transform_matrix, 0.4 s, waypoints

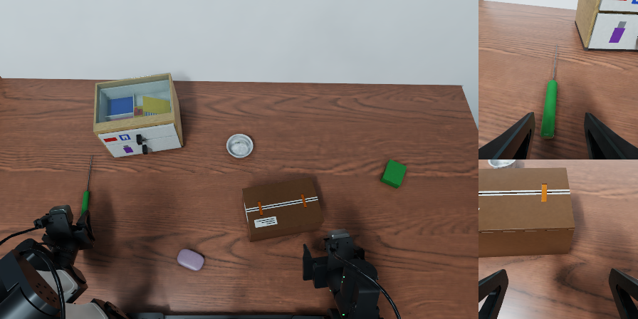R 184 -230 104, 81 11 -58, 15 -99 2, 91. L 264 403 63, 91 11 -41, 15 -99 5, 45. Camera 18 -35 879, 46 1 -89, 2 -100 -1
right matrix: 0.573 0.149 0.806 0.184 0.106 -0.989 0.108 -0.230 0.813 0.024 -0.582 0.104; gripper: 0.091
left matrix: 0.395 0.146 0.907 0.264 0.104 -0.988 0.114 0.403 0.913 0.049 -0.405 0.063; gripper: 0.045

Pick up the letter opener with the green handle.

left matrix: 0.376 0.110 0.920 0.280 0.051 -0.994 0.098 0.416 0.925 0.010 -0.380 0.052; gripper: 0.044
